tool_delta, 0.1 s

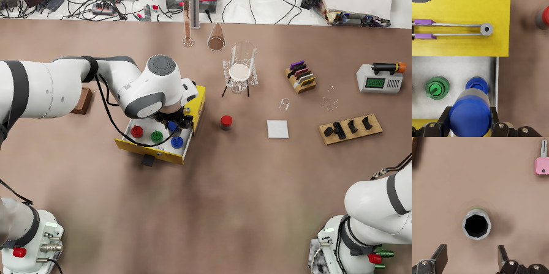R 906 1074 565, 0 100 0, 87 0 50, 62. L -88 1003 528, 2 100 3, 97 -2 -26, 46. Camera 1184, 2 90 44, 100 -2 0

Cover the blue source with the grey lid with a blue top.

R500500500 L502501508502503499460
